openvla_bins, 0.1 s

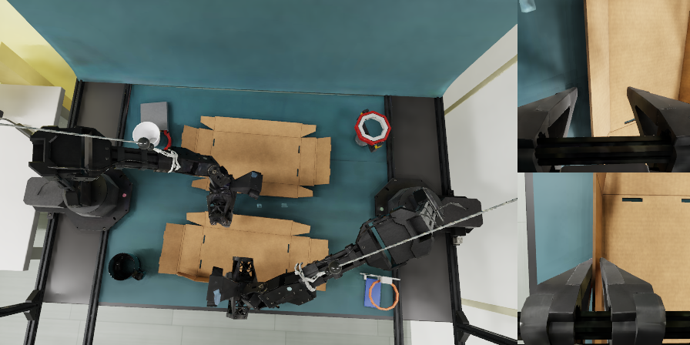R -91 308 934, -55 14 82, 10 -97 23, 3. L -86 127 977, 18 70 69, -10 71 -69, 50. Camera 1026, 0 -24 -97

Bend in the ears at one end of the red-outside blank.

128 128 128 128 128 128 0 128 128 128 128 128 128 197
